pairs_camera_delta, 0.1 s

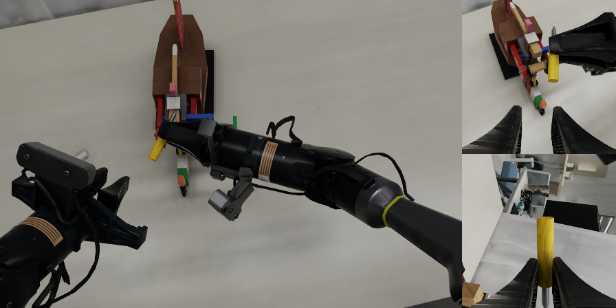R -82 -27 699, -94 -25 22, -15 -27 -95, 11. L -149 35 635, 32 -40 86, 92 35 -18, 23. Camera 904, 0 -33 -94

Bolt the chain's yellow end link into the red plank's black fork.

R: position x=-30 y=+19 z=-31 rotation rx=+10.0 ry=-0.8 rz=-4.2 grip=-11 | L: position x=+0 y=+0 z=+0 rotation rx=+0.0 ry=-0.1 rz=+0.1 grip=-1
